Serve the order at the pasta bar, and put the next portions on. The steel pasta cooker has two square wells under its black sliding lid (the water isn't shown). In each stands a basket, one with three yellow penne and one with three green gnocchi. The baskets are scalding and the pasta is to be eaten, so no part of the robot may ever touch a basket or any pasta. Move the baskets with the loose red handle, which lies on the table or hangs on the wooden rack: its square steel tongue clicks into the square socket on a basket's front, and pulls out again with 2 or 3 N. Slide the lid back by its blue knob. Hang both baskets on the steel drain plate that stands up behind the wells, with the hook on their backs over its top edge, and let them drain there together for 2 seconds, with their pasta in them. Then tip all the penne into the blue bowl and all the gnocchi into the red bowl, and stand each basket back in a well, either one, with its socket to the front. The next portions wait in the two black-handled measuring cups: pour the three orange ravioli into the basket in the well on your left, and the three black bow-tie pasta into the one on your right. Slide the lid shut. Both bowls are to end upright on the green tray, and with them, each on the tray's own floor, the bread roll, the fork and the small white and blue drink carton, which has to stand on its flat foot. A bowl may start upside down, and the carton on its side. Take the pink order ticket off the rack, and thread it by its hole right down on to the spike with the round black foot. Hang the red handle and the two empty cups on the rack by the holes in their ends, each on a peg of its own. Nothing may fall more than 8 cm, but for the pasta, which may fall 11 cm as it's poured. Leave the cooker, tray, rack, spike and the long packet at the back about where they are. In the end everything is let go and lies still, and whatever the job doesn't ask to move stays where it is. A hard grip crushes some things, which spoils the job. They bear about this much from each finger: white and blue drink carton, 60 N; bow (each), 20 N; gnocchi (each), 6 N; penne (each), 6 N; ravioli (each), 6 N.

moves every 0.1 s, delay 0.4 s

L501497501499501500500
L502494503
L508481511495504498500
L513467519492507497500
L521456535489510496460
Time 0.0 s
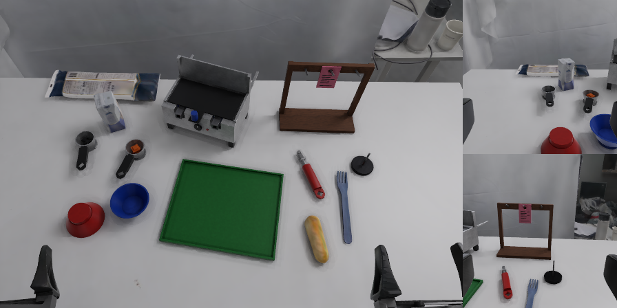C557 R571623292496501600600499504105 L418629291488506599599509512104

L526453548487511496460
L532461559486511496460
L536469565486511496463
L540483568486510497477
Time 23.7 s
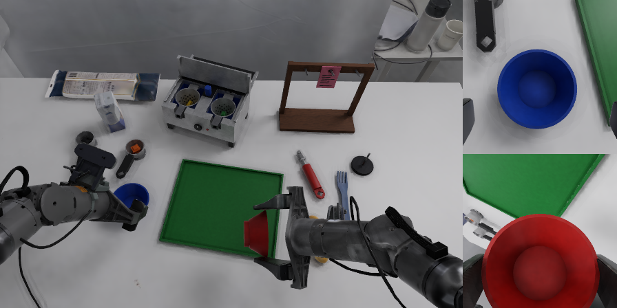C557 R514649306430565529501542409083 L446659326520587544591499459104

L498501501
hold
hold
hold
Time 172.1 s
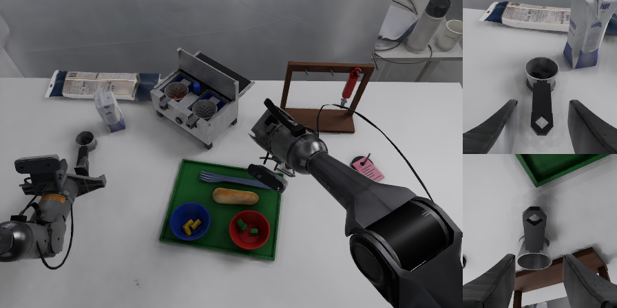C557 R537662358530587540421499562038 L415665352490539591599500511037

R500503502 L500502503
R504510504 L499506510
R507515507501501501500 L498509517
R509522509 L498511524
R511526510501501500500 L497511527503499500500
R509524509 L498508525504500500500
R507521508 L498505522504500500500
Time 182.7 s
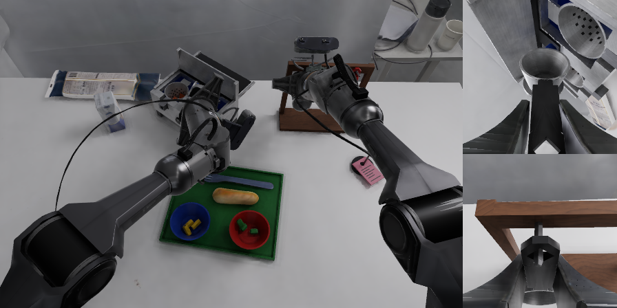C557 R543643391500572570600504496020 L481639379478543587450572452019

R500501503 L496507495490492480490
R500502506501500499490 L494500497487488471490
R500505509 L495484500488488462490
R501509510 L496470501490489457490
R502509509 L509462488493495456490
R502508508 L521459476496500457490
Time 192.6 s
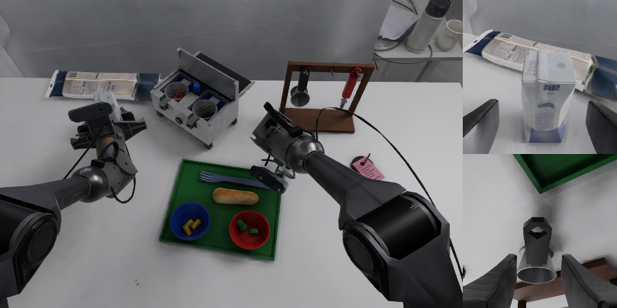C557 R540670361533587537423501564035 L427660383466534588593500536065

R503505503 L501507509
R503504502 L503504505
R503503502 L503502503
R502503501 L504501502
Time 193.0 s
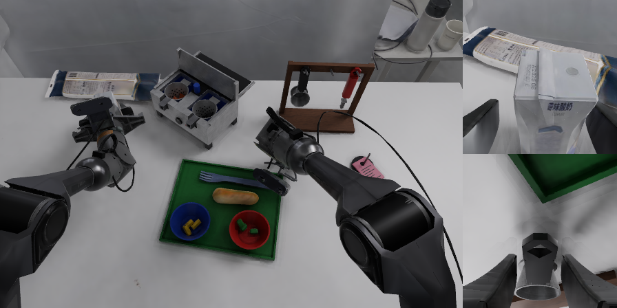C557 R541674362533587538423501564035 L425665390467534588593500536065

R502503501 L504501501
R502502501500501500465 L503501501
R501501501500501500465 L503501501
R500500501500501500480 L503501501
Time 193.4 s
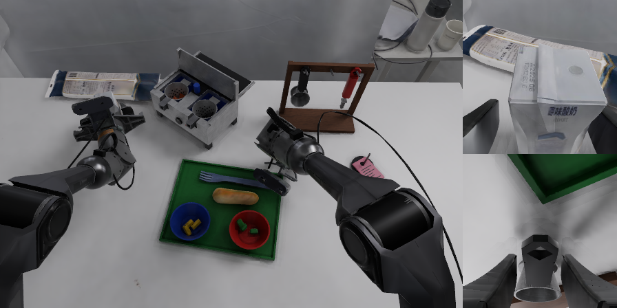C557 R542674362533587538423501564035 L425666391467534588594500535065

R500500501500501500482
R500500501500500500482
R500500500500500500482
L500500500500499500472
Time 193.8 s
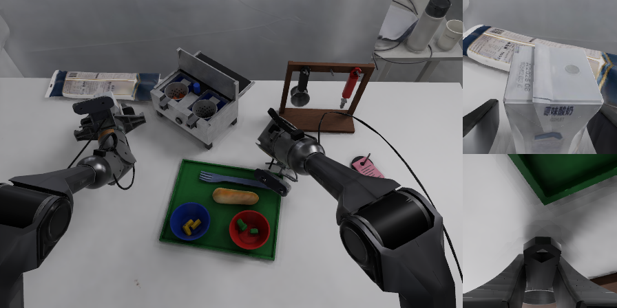C557 R542675362532587538424500565020 L425666391468535588594501534065

L500500500500499500472
L500500500500499500485
L500500499500499500491
L500500499500499500492
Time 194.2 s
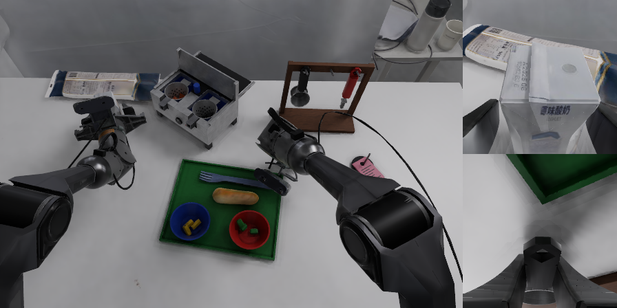C557 R542675363532587538424500565020 L426666391468535588594501534053

L500500499500500500492
hold
hold
hold
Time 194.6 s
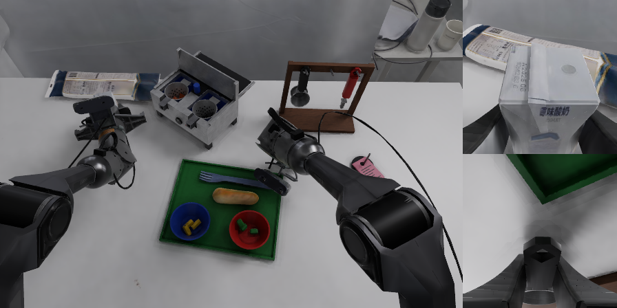C557 R542675363532587538424500565020 L425666391468535588594500534046

hold
R500498500 L500498499
R500497500 L499497499
R500489501501503502490 L502489497
R500482501503506504490 L505482495
R500475504507514510490 L516477484501502500490
R499471506512521516490 L528472475503505500490
R501471509516529522490 L546475462503509501490
R502474511518534526490 L556478454503510501490
R503477512519537530490 L561482448503511500490
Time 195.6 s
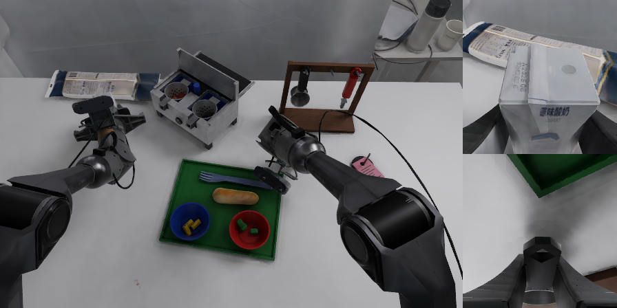C557 R542673363532587538427496568020 L426666389467537587594501535046

R503479512519537532490 L562485446503511499490
R504478512518537533490 L561486445503510499490
R504476513518537533490 L559487445503510498490
R504475513518537534490 L559487446503511499490
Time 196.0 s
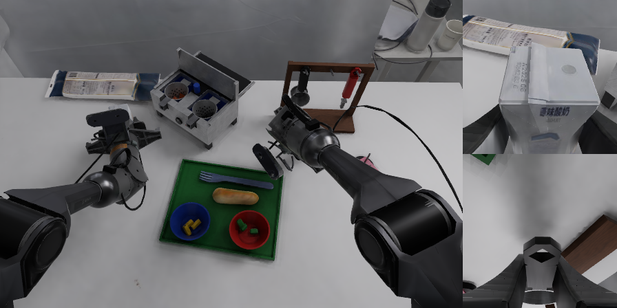C557 R543665367525586544460468586020 L443663374477539589597503524046

R504474512517537535490 L559488447503512499490
R505472512517536536490 L548492457503509499490
R506471512517536536490 L537497466503507498490
R507470511516535537490 L520502481503503499490
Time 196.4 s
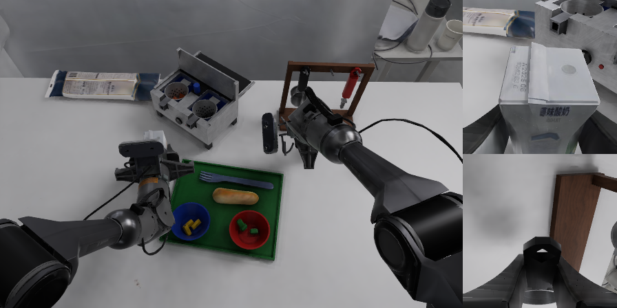C557 R546660371517584551512447584020 L465662355490540591600503510046

R508469511516535538490 L508506491503501499490
R509468510516534538490 L501507498
R510467509515533538490 L499506500
R511469508514529535490 L500503501
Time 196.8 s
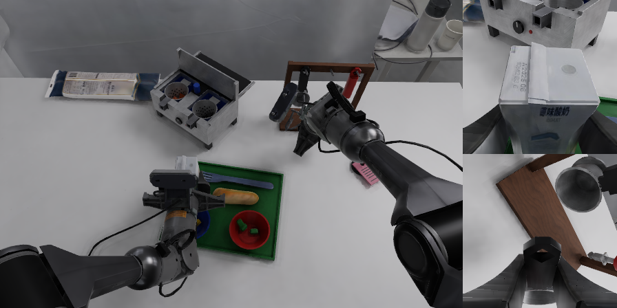C557 R549653375510580560563448558020 L481663342501540591600502498046

R511470508513526533490 L500502500
R509476512511520526490 L500502499
R506481515509515521490 L500503499
R502488518507509513490 L500502499500501501528
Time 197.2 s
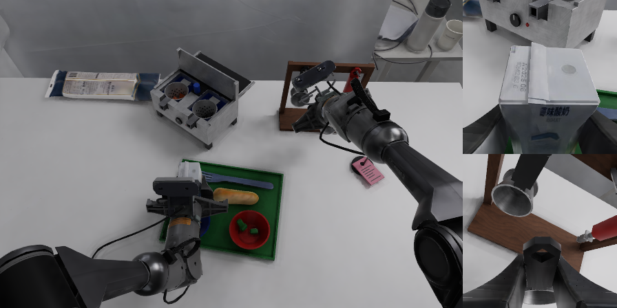C557 R554645378506573568594474520020 L480665342499539592600501500046

R499492520505504508490 L500502499500501502528
R498495516504501505490 L500503499500501501518
R498495511503500503490 L500502499
R497493507503500502490
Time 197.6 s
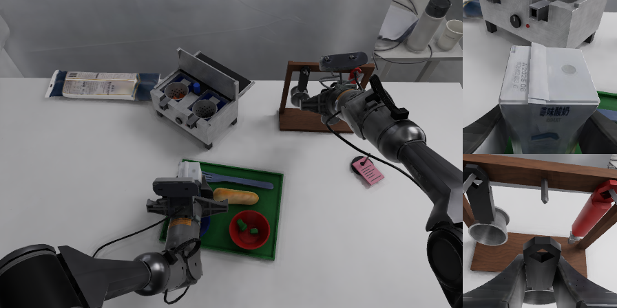C557 R557641381504569573600496498020 L480665342499538593600501500055

R497492505503499501490
R497491504503499501490
R497491504503499501490
R497491504503499501490
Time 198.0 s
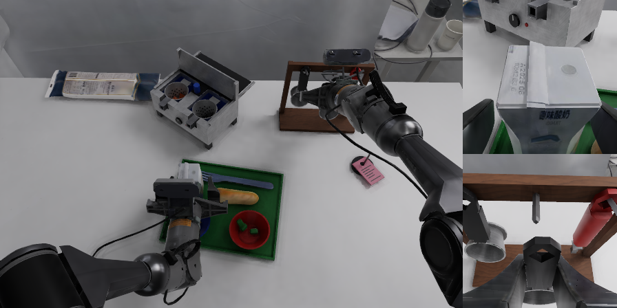C557 R558643385504568573600499496020 L480666342500538593600502499073

R497491504503499501490
R497492503
R498495501
R498496500
R499497500
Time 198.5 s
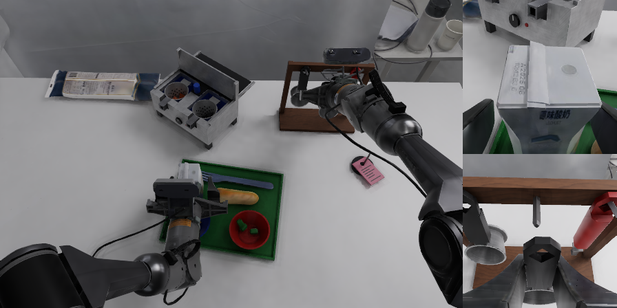C557 R557642385503567574600499496020 L480665342500538593600502499073

R499498500
R499498500
R500498500
R500498500
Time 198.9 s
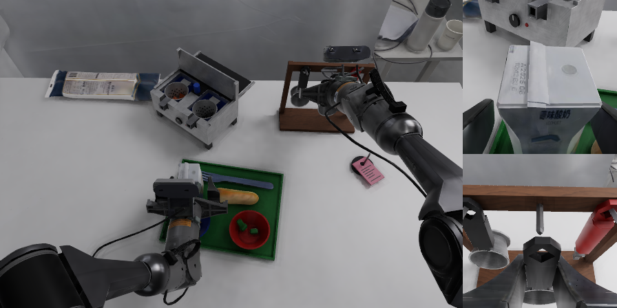C557 R557641386502567575600500497020 L480666342500538593600502499073

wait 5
L499500498
L498499496499499501500
R500500502 L497493488
R500501504 L497487482
R500502505 L500483472497502501500
R501507506 L504482465495505500500
R501510506 L500482464490512499500
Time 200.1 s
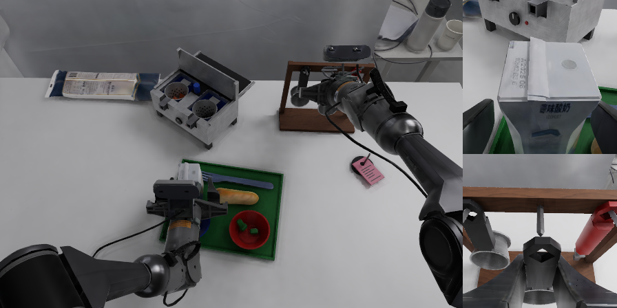C557 R557640386502566575600500497020 L480666340500538592600502499073

R502512506 L496483465485517497500
R503512506 L486481481483519495461
R503513506497501500490 L478478498484520494461
R503514505497501500490 L478475525487518496476
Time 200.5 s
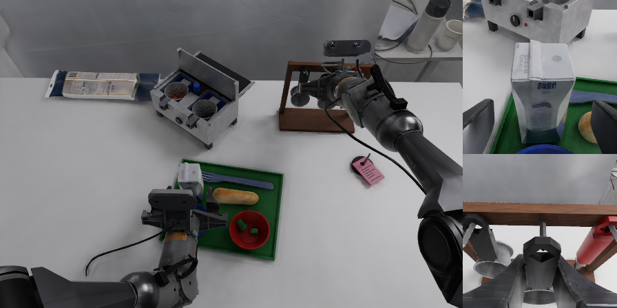C557 R556639388502565576600500498020 L481659330505542591600501494073

R504514503497501500490 L483474544490517499494
R504512502497501499490 L491474563493518502500
R504509502 L495473575496518503500
R504509501 L501481580498519505500
